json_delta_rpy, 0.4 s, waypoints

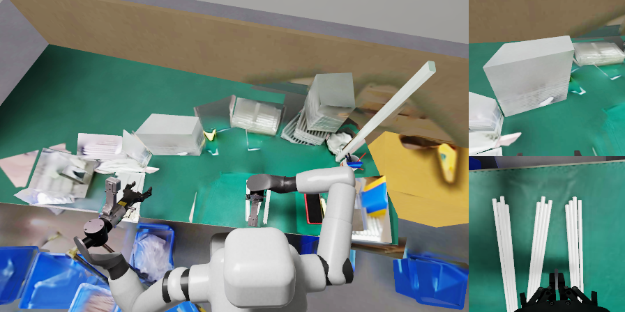R 313 -64 33, 0 0 -100, 23 97 0, 4. L 364 423 285, 75 -32 -58, -40 -92 0, 71. Camera 65 42 1227, 39 -2 -92, -10 -100 -2

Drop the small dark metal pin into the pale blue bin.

{"right": {"position": {"x": -31.6, "y": -87.7, "z": 38.2}, "rotation": {"roll": 14.4, "pitch": 14.8, "yaw": -13.7}, "grip": 0.00}}
